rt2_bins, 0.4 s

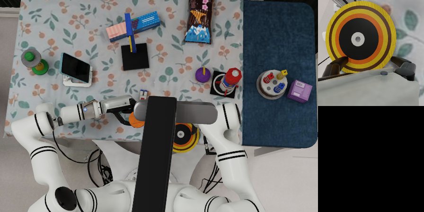R 296 -111 16, -33 19 -92, 85 49 -20, 75, tips -2 55 131, -2 147 139, -12 91 82, -30 90 78, -49 95 76. L 276 64 111, -70 -71 0, 71 -70 0, 19, tips 15 76 132, 18 119 138, 22 87 83, 39 88 76, 57 95 71. Camera 70 -19 1449, 20 1 -98, 5 -100 0

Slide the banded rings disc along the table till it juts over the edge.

0 126 128 128 128 127 128 73 128 128 128 128 128 128 128 128 128 128 128 128 128 128 128 128 128 128 128 128 128 255 128 128 128 128 128 128 128 128 128 128 128 128 128 128 128
